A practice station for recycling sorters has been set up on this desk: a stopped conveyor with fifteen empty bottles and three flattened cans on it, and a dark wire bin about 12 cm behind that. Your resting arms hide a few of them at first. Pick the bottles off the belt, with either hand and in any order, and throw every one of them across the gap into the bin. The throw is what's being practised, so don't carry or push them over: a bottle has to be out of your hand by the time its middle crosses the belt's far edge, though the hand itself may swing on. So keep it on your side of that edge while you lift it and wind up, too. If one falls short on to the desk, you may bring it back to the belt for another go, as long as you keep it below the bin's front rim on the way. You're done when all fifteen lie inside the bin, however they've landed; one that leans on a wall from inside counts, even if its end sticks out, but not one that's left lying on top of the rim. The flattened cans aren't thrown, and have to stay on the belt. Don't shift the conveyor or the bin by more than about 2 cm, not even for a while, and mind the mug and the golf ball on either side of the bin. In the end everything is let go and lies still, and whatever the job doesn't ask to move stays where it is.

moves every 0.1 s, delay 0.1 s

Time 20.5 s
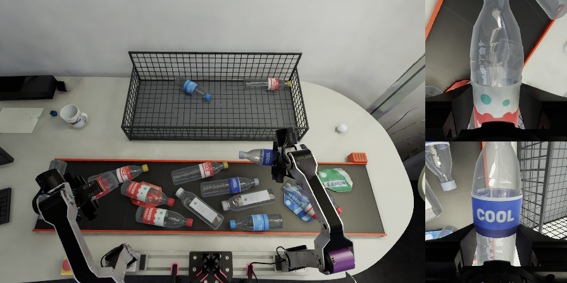C563 R559707338500589547508454588049 L396706305488588545451455575051

R502454492522500499490 L525453512521507507490
R502454491521500499490 L524453512521506508490
R502454491521499499490 L526454512521506508490
R502454491521499499490 L527454511521506508490
R503454491521500499490 L527455511521507507490
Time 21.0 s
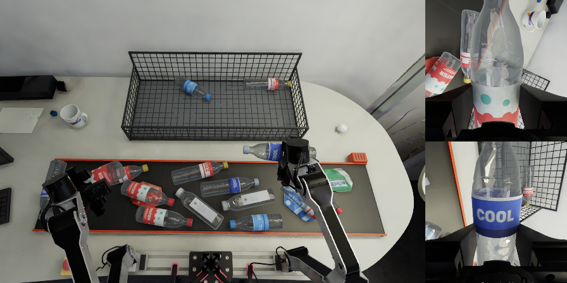C563 R560687335502568573506427568049 L407685311483568572464428560051

R503455490521500499490 L528455511521507507490
R502455490522499499490 L528455511521506507490
R502455489521499499490 L530455511521507506490
R503455489521500499490 L531456510520508506490
R503455489521500499490 L530457510520508506490
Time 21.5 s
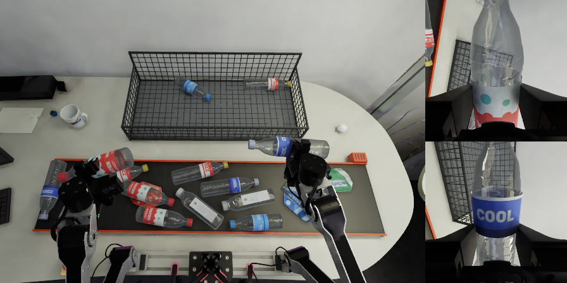C563 R562666331503539592504408539049 L419665317484539591479409535051

R503456489520500499490 L530457510520507506490
R503456489520499500490 L530458510520507506490
R503458490521499500490 L529462509519508506490
R503462490521500499490 L526465509519507506490
R503467491520500499490 L523471509518506506490
